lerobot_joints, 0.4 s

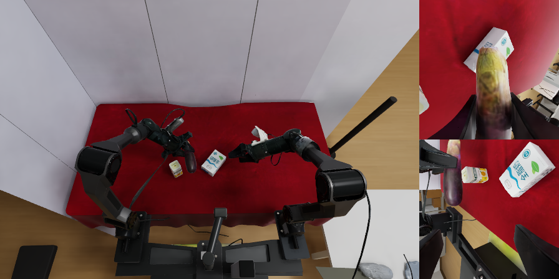R joints 3 80 -38 63 63 -40, 215 -111 206, 2 82 -58, 16 -57 -80, 77. L joints -16 100 -55 -51 53 3, 273 83 147, -5 -65 -76, 26 -74 62, 31. Camera -186 2 1013, 51 -1 -86, -2 -100 0
{"right_j1.pos": 3.3, "right_j2.pos": 80.1, "right_j3.pos": -38.3, "right_j4.pos": 63.1, "right_j5.pos": 62.8, "right_j6.pos": -40.2, "right_grip.pos": 78, "left_j1.pos": -15.5, "left_j2.pos": 99.6, "left_j3.pos": -55.3, "left_j4.pos": -51.4, "left_j5.pos": 53.0, "left_j6.pos": 2.8, "left_grip.pos": 31}

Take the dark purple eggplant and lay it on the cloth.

{"right_j1.pos": 2.7, "right_j2.pos": 78.4, "right_j3.pos": -38.4, "right_j4.pos": 62.3, "right_j5.pos": 63.7, "right_j6.pos": -38.5, "right_grip.pos": 79, "left_j1.pos": -8.3, "left_j2.pos": 98.3, "left_j3.pos": -59.6, "left_j4.pos": -33.9, "left_j5.pos": 59.3, "left_j6.pos": -6.8, "left_grip.pos": 0}
